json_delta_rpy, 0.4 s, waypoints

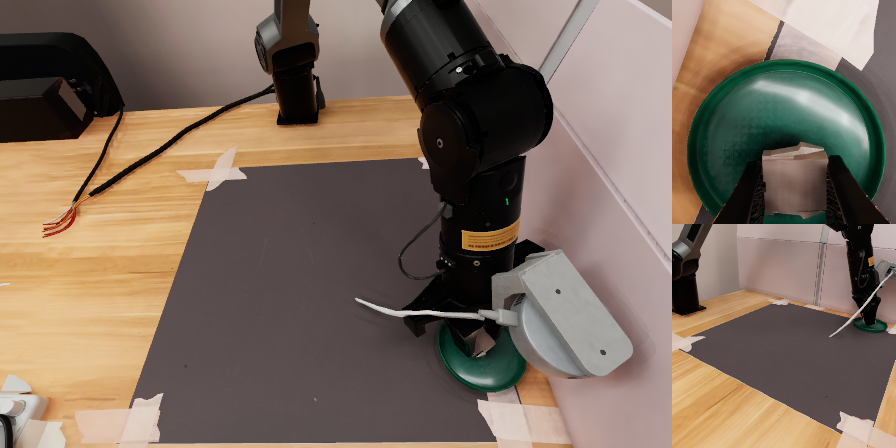R 452 231 26, 29 16 -94, 49 -87 0, 26. Camera 580 120 370, -62 -8 -78, -3 100 -8

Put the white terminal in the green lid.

{"arm": {"position": {"x": 1.0, "y": -0.4, "z": -13.7}, "rotation": {"roll": -0.2, "pitch": -0.1, "yaw": -0.5}, "grip": 0.12}}
